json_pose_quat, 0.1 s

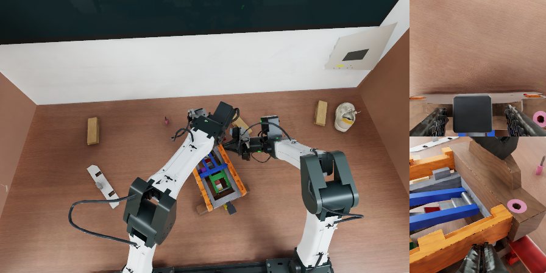R 424 -59 104, 16 92 -35, 98 -17 0, 0. L 443 34 158, 47 18 -86, 33 -94 -1, 47. Camera 57 43 865, 48 -3 -88, -7 -100 -1
{"right": {"position": [0.424, -0.059, 0.104], "rotation": [0.367, -0.629, -0.528, -0.437], "gripper": 0.000}, "left": {"position": [0.443, 0.034, 0.158], "rotation": [0.050, -0.952, -0.159, -0.255], "gripper": 0.047}}

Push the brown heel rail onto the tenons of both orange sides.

{"right": {"position": [0.428, -0.071, 0.107], "rotation": [0.368, -0.631, -0.526, -0.435]}, "left": {"position": [0.440, 0.032, 0.170], "rotation": [0.043, -0.951, -0.160, -0.262]}}
